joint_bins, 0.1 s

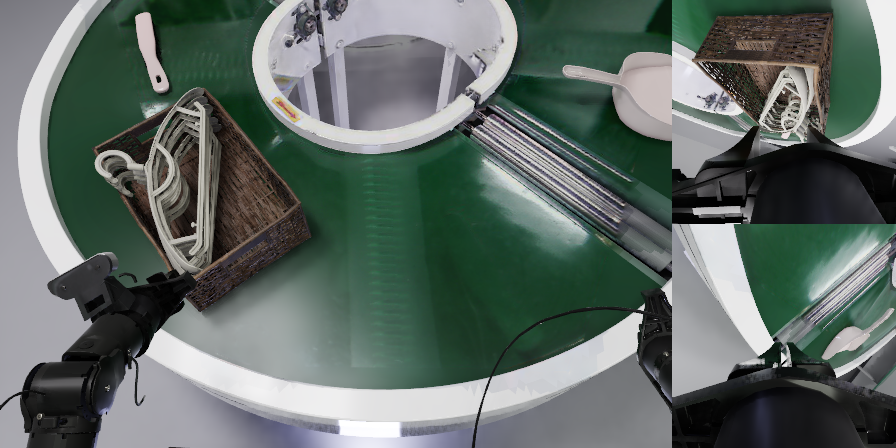R joints -14 45 -39 -1 51 62, 203 -366 189, 62 -19 -76, 78 27 56, 5. L joints 0 51 -54 3 52 -31, 249 298 265, 76 12 -63, -38 88 -29, 42. Camera 3 10 879, 48 7 -87, 1 -100 -7

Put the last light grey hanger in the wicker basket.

128 128 128 128 128 128 17 127 128 128 129 128 128 129
